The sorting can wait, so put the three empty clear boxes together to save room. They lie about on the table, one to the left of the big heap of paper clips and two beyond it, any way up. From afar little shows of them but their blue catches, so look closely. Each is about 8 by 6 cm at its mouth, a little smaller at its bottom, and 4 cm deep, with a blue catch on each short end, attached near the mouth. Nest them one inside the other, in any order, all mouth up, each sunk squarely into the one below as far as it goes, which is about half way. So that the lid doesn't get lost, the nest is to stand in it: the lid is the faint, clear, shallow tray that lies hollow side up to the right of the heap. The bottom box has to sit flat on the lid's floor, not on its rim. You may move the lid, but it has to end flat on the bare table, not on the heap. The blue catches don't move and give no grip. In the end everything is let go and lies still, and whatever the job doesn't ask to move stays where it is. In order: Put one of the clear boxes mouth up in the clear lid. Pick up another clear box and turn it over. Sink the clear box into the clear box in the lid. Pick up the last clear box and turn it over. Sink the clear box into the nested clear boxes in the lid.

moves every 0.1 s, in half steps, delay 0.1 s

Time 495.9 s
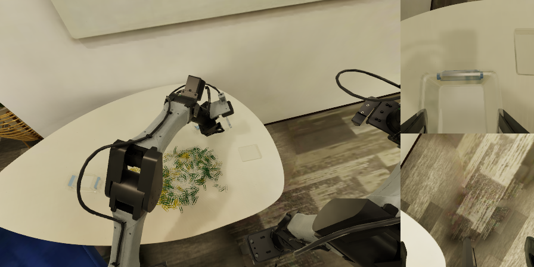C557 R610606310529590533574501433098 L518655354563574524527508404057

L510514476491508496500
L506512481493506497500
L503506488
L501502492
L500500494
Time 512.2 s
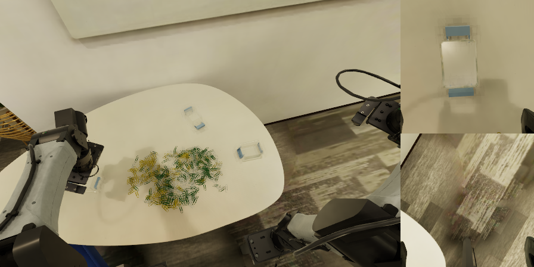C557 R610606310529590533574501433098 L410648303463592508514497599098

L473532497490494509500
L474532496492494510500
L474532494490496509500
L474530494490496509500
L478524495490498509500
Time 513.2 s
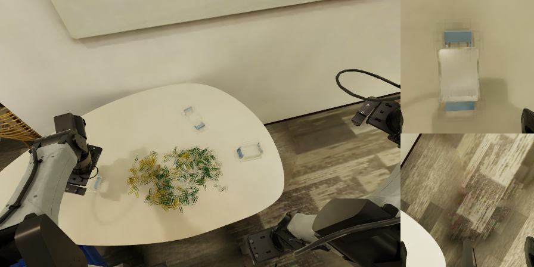C557 R610606310529590533574501433098 L407653303462592508512497599098

L484516491488496508500
L484516491488496508500
L484516491488496508500
L484514491490496509500
L486510492491498507500
L489502495495498507500
L493500497496498505500
L493500497
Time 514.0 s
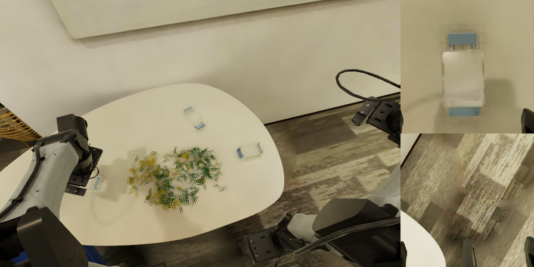C557 R610606310529590533574501433098 L406654303460592504512500599098

L493502497
L494500498
L494500498
L493500497
L494500498
L494500498
L494500498
L494500498
L494500498
L494500498
L496498498
hold
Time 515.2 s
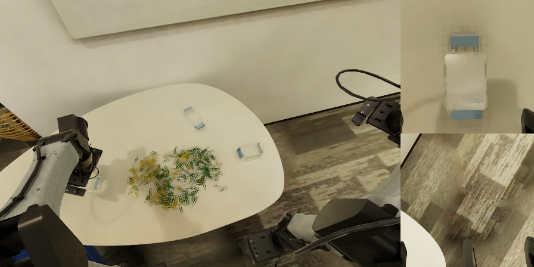C557 R610606310529590533574501433098 L405655302459591503511502599098

hold
hold
L493512501502500501495
L488526502502500501495
L483540504502500501490
L482550501500500500490
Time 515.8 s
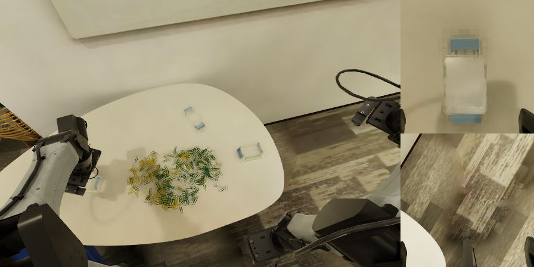C557 R610606310529590533574501433098 L404656302459591503511502599092

L487538501500502500490
L488534504502502501493
L490530504
L490534502
L493528501
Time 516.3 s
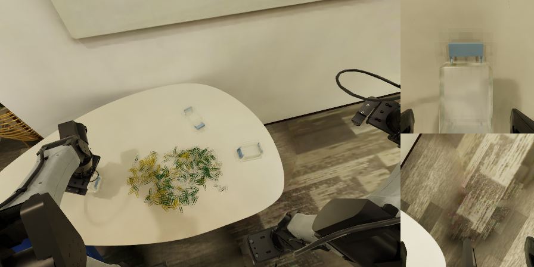C557 R610606310529590533574501433098 L402662302458591502510502600079

L493524501
L495522502
L494524500
L496528498
L496528498
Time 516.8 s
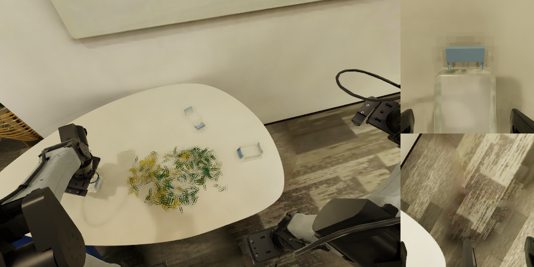C557 R610606310529590533574501433098 L400665303458591502510502600079

L498522499
L498516499
L500512500
L503512499
L503512497
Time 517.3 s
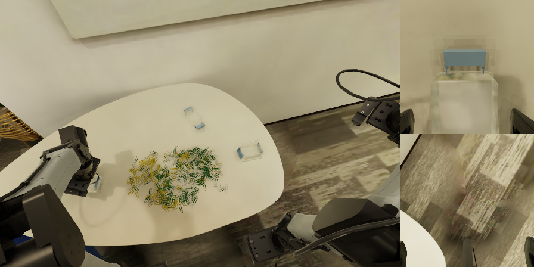C557 R610606310529590533574501433098 L399667303458591503510502600079

L503512497
L504512495
L504512495
L504512495
L504512495
L504512495
L503510497
L503506499
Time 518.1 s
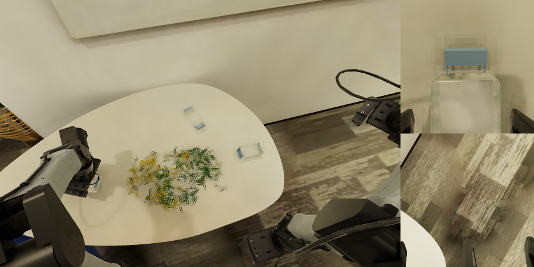C557 R610606310529590533574501433098 L399668303458591503510502599079

L503506499
L503506499
L503506499
L503506499
L503506499
L504504500
L504502502
L503502503
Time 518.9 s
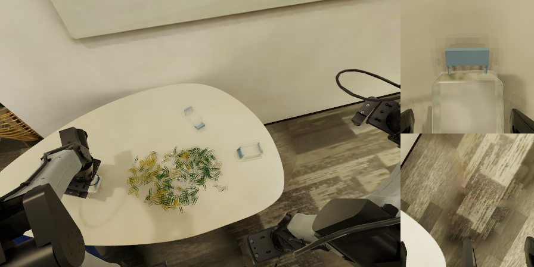C557 R610606310529590533574501433098 L399669302458591503511502599079

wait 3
R470502505505490509500 L502502501501500498495
R439502507510480517500 L502500501501500498495
R439502507510482517500 L502500501501500498490
R422504506510476524500 L502500501500500500490
R414508508510472528500 L500500500500500500490
R416512508508472527500 L500500500500500500490
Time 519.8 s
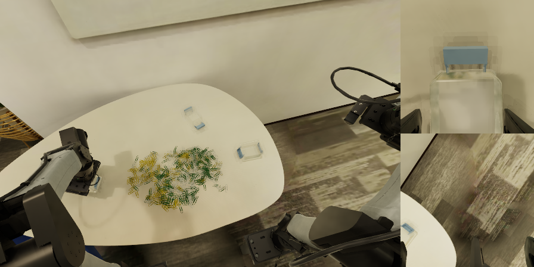C557 R602604312521589541579509440098 L399669302459591503511502599065

R410510508509470530500 L500500500500500500490
R403508509511470531500 L500500500500500500490
R410508508509472530500 L500500500500500500490
R406508508508470532500 L500500500500500500490
R403504509508470534500 L500500500500500500490
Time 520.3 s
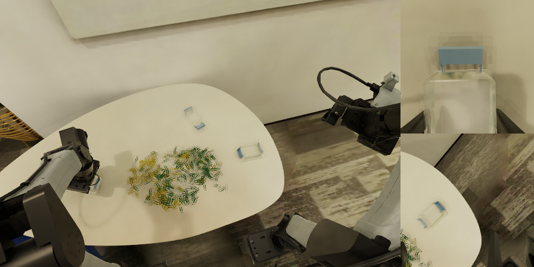C557 R587605314500587549586525455098 L399669303458591503511502599052

R413506507506472533500 L501500498500500500495
R409504505505474535500 L500500500500500500495
R404504506504472536500 L500500500500500500495
R416504504502476531500 L500500500500500500505
R414502503501476533500 L504472500506500502500
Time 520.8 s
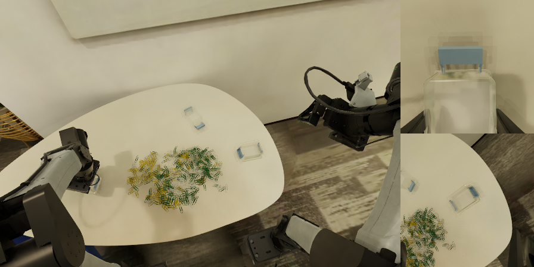C557 R571606316477583551587541473098 L399669303458591503511502599052

R410502504501476535500 L508444501511500505500
R416502504499478534500 L510432502515500506500
R420500506500478532500 L516410504521500507500
R425496508500480532500 L519402506526500504500
R423498509500478532500 L524396506529500503500
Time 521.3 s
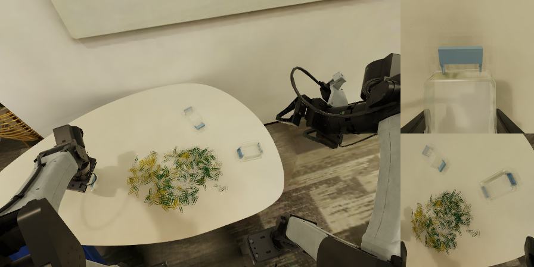C557 R557606317457578546583554486098 L400661302456590509511496599052

R442498508497486527500 L523418507523500503500
R435498510497482529500 L532426511528504496500
R422498511495478533500 L543432516533506488500
R424502512493478532500 L541438515533506488500
R419502512491476533500 L548444516537508485500
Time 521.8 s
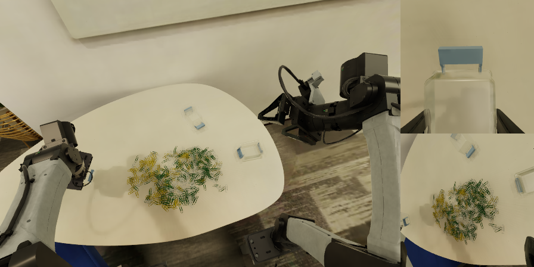C557 R544606317441571538576565497098 L404648303457588523513481597052

R416498515490476535500 L553458513536510480500
R424498512491478533500 L549470512532510481500
R419498512488476534500 L552462520539512479500
R415498512488474534500 L555454525544514477500
R426498510490478530500 L546458524538510481500
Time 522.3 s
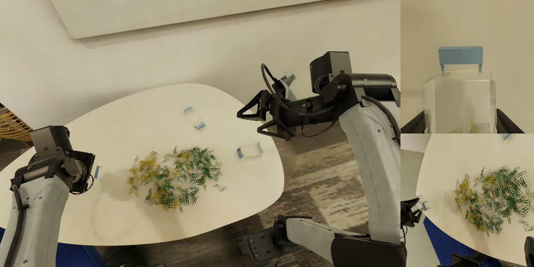C557 R530606319425562525565576505098 L412643303469586540516463592052

R424498510487476531500 L546452526541510480500
R420496510484474532500 L546452526543510479500
R425496508485476531500 L541456521538510481500
R420494510483474530500 L545450521543510481500
R416490508484472532500 L548444526545512480500
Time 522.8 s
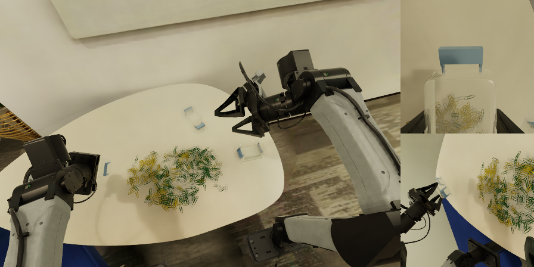C557 R515607321414551508552585509098 L420639304482580557516445582052

R425490508486474529500 L543450522541510480500
R420486510485474531500 L544446525543512479500
R418478509484472532500 L546442526546512478500
R428476507486474529500 L543448522540512482500
R424482505484474528500 L543442522542512483500
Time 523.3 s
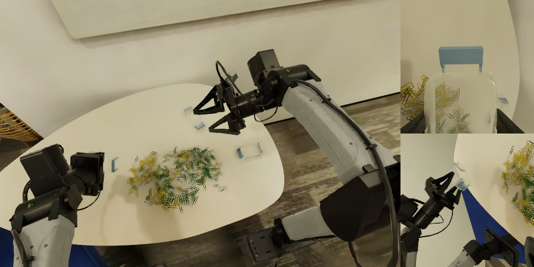C557 R500608322409539488538592508098 L428635305496570571512429570052

R421486502485476526500 L542438524543512481500
R412486498484476528500 L545440523543512481500
R408492492488482523500 L549434523548514479500
R410498488490488518500 L555430523550516478500
R431502489493494512500 L548434520547514481500
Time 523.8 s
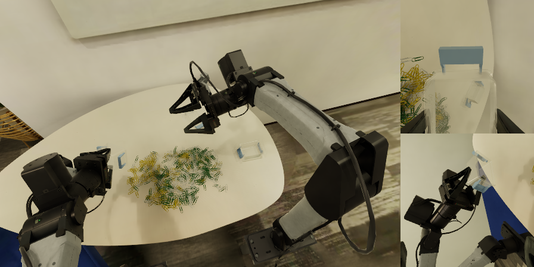C557 R484608321407527473527596505098 L435631307507556583506417556052

R458496498494498508500 L552426522550516480500
R484492508500502506500 L560420523552518478500
R494494508 L570414520558520474500
R500498506 L572408519561520473500
L552414515552516480500
